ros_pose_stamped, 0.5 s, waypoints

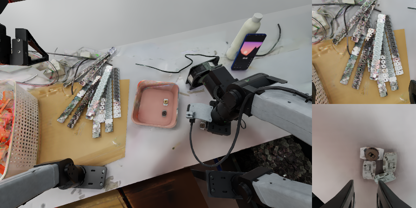R 192 -188 55, -3 -2 -100, 98 -18 -3, 25. L 269 320 308, 46 0 -89, -1 -100 0, 98. Camera 56 -4 554, 39 4 -92, 5 -100 -2
right_pose: {position: {x: 0.1919, y: -0.1878, z: 0.0552}, orientation: {x: -0.769, y: -0.639, z: 0.018, w: 0.004}}
right_gripper: {position: 0.0252}
left_pose: {position: {x: 0.2687, y: 0.3202, z: 0.3084}, orientation: {x: -0.972, y: 0.004, z: -0.235, w: 0.001}}
left_gripper: {position: 0.0982}

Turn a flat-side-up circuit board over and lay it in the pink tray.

right_pose: {position: {x: 0.1945, y: -0.1943, z: 0.0429}, orientation: {x: -0.777, y: -0.630, z: 0.007, w: -0.001}}
right_gripper: {position: 0.0241}
